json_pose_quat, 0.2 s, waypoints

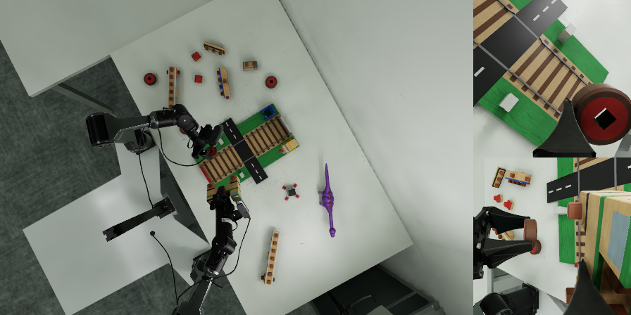R 215 -56 192, 31 67 -68, 4 -72 -69, 31. L 243 105 158, 10 -62 -78, -70 -60 39, 51. Camera 294 -5 1331, 2 4 -100, 88 -47 0
{"right": {"position": [0.215, -0.056, 0.192], "rotation": [0.370, -0.916, 0.038, -0.153], "gripper": 0.031}, "left": {"position": [0.243, 0.105, 0.158], "rotation": [0.287, 0.878, -0.343, 0.169], "gripper": 0.051}}

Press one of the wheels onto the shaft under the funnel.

{"right": {"gripper": 0.000}, "left": {"position": [0.209, 0.079, 0.184], "rotation": [0.347, 0.842, -0.368, 0.188], "gripper": 0.010}}
